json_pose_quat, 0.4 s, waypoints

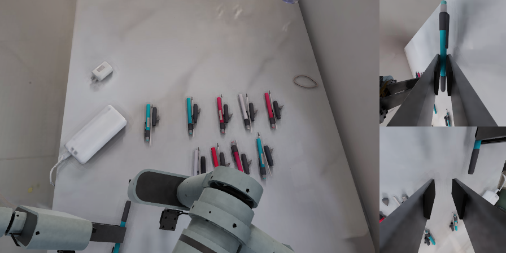R 479 -20 53, 5 33 -94, 14 93 33, 28. L 408 68 40, -14 -69 -71, 13 70 -71, 9. Camera 439 -73 580, 35 -2 -94, -2 -100 2
{"right": {"position": [0.479, -0.020, 0.053], "rotation": [0.012, 0.074, 0.983, 0.169], "gripper": 0.028}, "left": {"position": [0.408, 0.068, 0.040], "rotation": [0.039, -0.088, -0.920, 0.380], "gripper": 0.009}}

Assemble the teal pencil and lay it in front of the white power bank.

{"right": {"position": [0.520, -0.064, 0.053], "rotation": [0.001, 0.047, 0.999, 0.004], "gripper": 0.027}, "left": {"position": [0.412, 0.068, 0.043], "rotation": [0.034, -0.088, -0.920, 0.379], "gripper": 0.000}}
